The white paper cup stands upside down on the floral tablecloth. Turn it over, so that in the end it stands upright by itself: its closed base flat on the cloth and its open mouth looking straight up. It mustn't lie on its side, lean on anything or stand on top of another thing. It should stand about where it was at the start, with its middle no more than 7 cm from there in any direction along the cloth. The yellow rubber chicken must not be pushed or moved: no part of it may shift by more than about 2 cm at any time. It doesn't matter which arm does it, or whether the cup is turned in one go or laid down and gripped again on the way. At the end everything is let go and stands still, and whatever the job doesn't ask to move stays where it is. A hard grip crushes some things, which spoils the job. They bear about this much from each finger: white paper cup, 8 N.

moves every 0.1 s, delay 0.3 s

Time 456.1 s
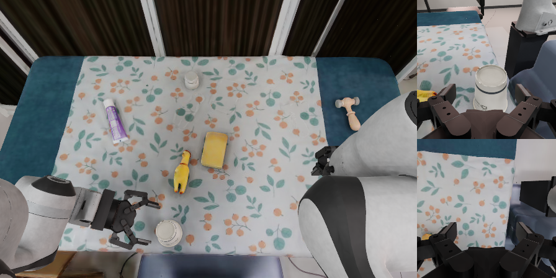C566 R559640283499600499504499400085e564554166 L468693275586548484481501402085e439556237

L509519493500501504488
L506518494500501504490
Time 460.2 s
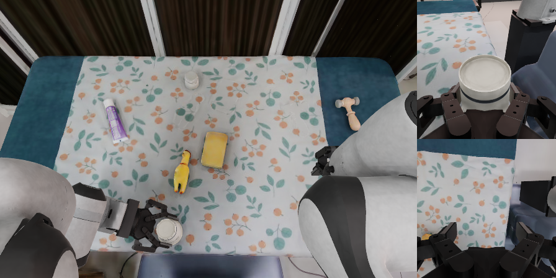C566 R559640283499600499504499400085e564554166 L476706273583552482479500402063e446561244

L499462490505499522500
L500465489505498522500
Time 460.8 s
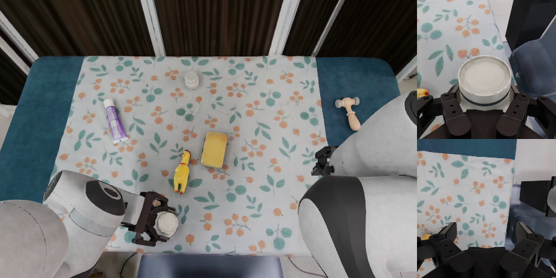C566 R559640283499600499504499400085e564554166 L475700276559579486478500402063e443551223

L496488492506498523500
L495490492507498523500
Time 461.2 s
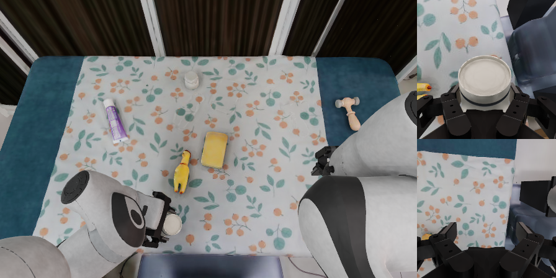C566 R559640283499600499504499400085e564554166 L474699276540591490478499403063e442548214

L488495496507496523500
L484496498508496524500
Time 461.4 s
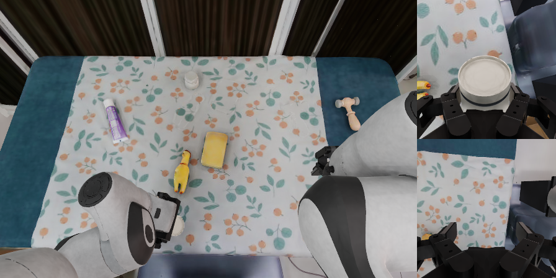C566 R559640283499600499504499400085e564554166 L474699275524597493477499403063e443548212

L483499500508496525500
L482502501508496525500
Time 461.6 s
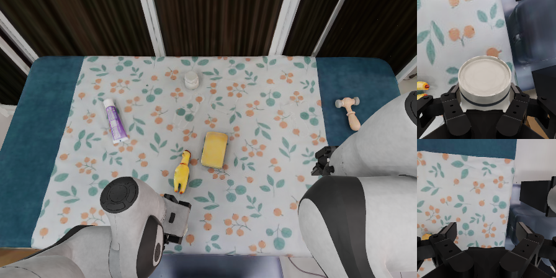C566 R559640283499600499504499400085e564554166 L475700275511599495476498403063e444548212

L482505502507496526500
L483507506507496527500
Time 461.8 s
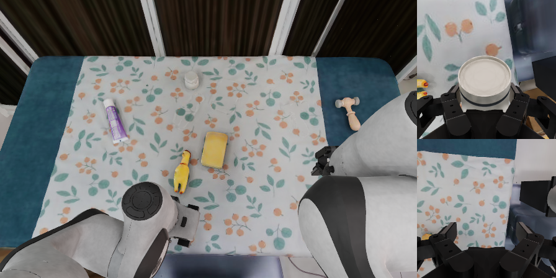C566 R559640283499600499504499400085e564554166 L475700275499600499476499403063e445548211

L484507510507495526500
L485507512507495524500
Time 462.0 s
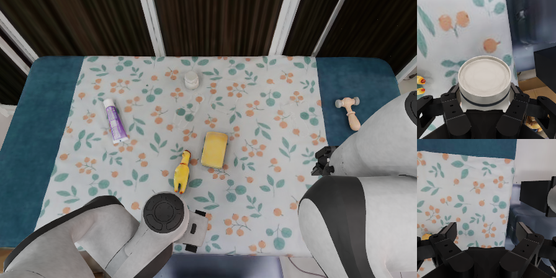C566 R559640283499600499504499400085e564554166 L474701273486599503476500403063e446548212

L486506513507496520500
L486505513507496520500
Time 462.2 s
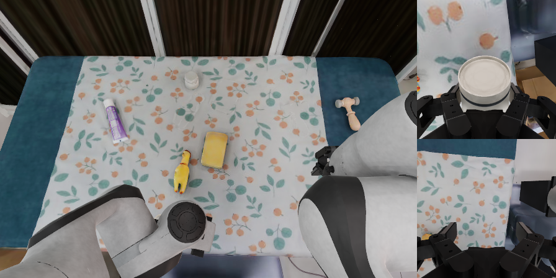C566 R559640283499600499504499400085e564554166 L473702272477597505476499403063e447548214

L485504513508497520500
L486502513509497520500
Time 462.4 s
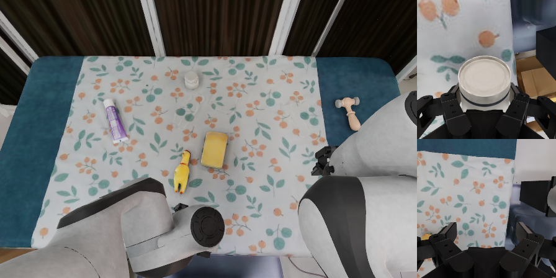C566 R559640283499600499504499400085e564554166 L472704272466594507476498403063e449550218

L488499513509498515500
L488496514508498510500
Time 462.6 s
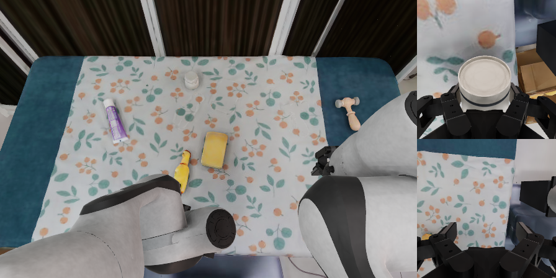C566 R559640283499600499504499400085e564554166 L472706273456590507477497403063e452552224

L487493515508498506500
L484490516508497505500
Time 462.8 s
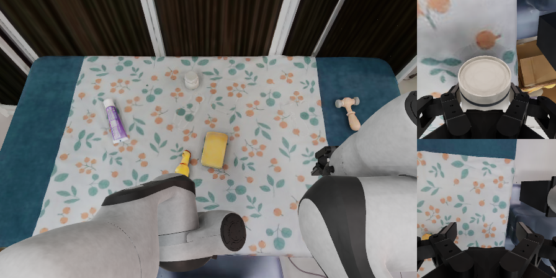C566 R559640283499600499504499400085e564554166 L472708272449586508477496403063e454554228

L484489516508497505500
L484488516508497504500
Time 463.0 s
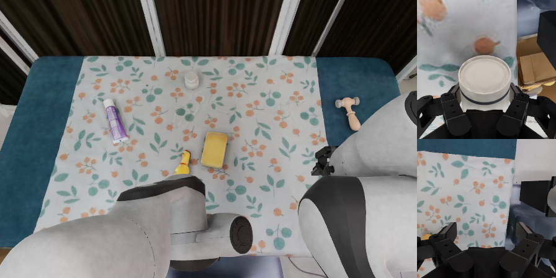C566 R559640283499600499504499400085e564554166 L472709272446584509477495403063e456555230

L487490514506498503500
L490492510504499502500
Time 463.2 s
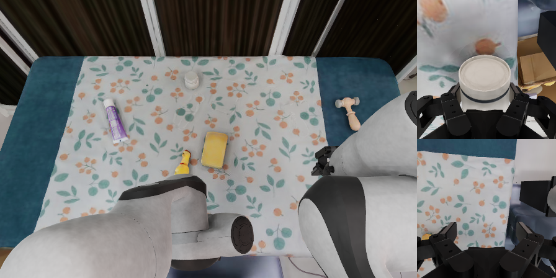C566 R559640283499600499504499400085e564554166 L472709272446583509477496403063e456555230

L493493505
L496494502
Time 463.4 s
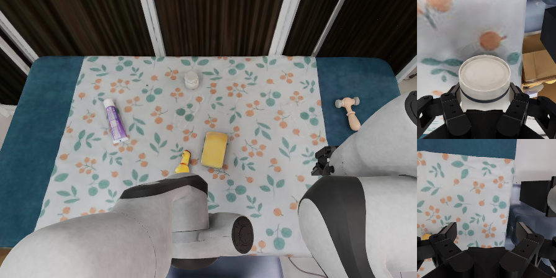C566 R559640283499600499504499400085e564554166 L471708273444582511478498402063e456555230

L499495500
L499496499
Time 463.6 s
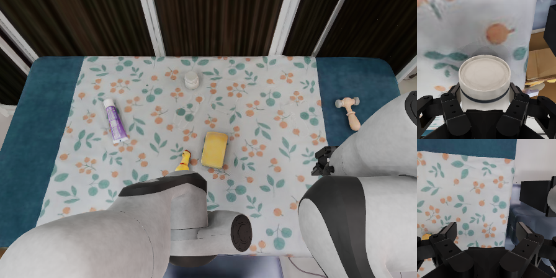C566 R559640283499600499504499400085e564554166 L469707276443581512479500402063e455555231

L499497498
L499498497
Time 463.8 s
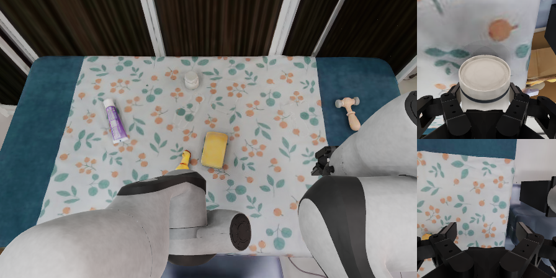C566 R559640283499600499504499400085e564554166 L469707276442581512480500402063e455555231

L499499496
L499500496
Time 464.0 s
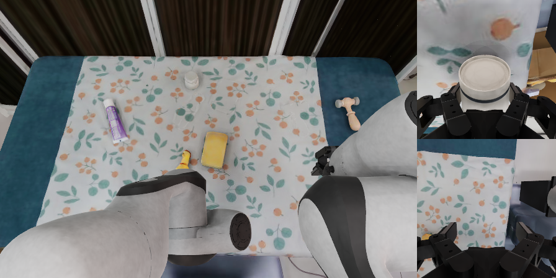C566 R559640283499600499504499400085e564554166 L469707277443581513480501402063e455555230

L500500497
hold
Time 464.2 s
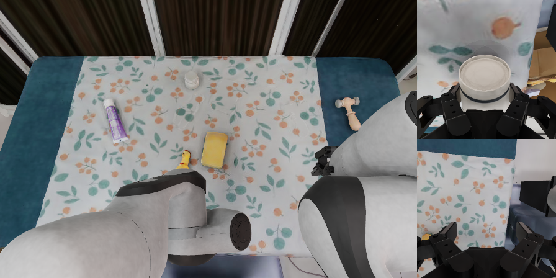C566 R559640283499600499504499400085e564554166 L469706277443581513480501402063e455555230

hold
hold
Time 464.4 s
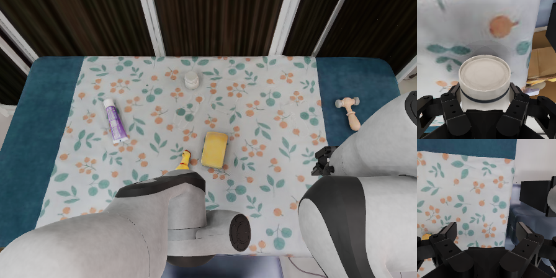C566 R559640283499600499504499400085e564554166 L468706276442581513479501402063e455555229

hold
hold
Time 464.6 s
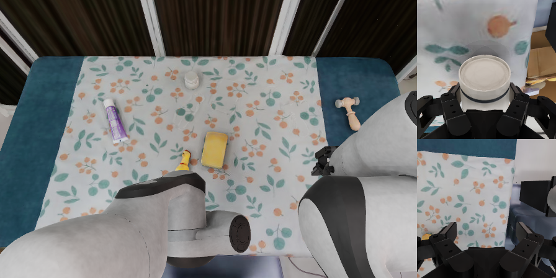C566 R559640283499600499504499400085e564554166 L468706276442581513479501402063e455554229

L501506500
L501512500
L501514500
L501516499
L502516499499498499522
L502516499499498498522
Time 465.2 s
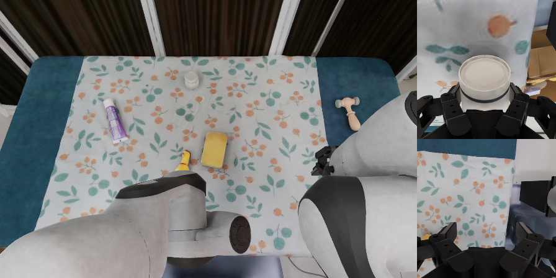C566 R559640283499600499504499400085e564554166 L468706276442580514478501402063e455554229

L503515499499498498522
L502515499499498498509
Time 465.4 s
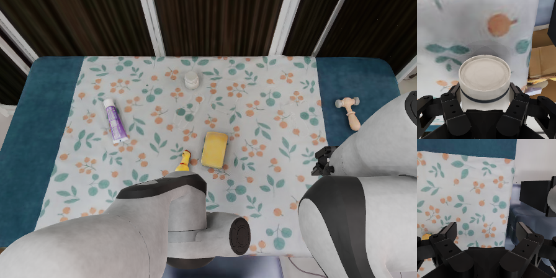C566 R559640283499600499504499400085e564554166 L468706276442580515478502403063e455554229

L502514499
L502514499
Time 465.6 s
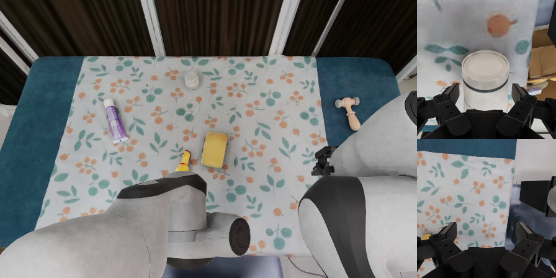C566 R559640283499600499504499400085e564554166 L468706276442580515478502403080e455555229

L502513499
L502510500
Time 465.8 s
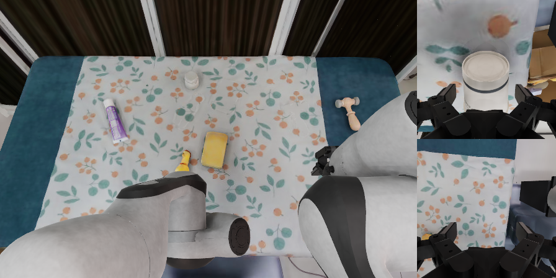C566 R559640283499600499504499400085e564554166 L468707276443580515478502403085e455555230

L503506502
L504501504
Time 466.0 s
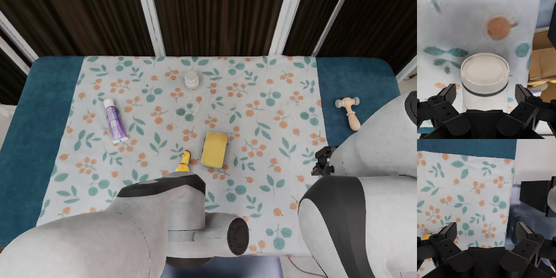C566 R559640283499600499504499400085e564554166 L468708276443581514479502402085e455555231

L504498504
L502495502500501497500
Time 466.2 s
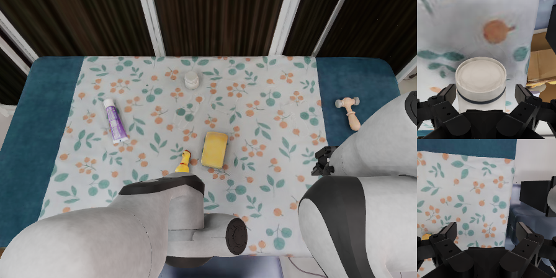C566 R559640283499600499504499400085e564554166 L468710275443581513479501402085e455556232

L500493500499501493500
L497489498497501485500
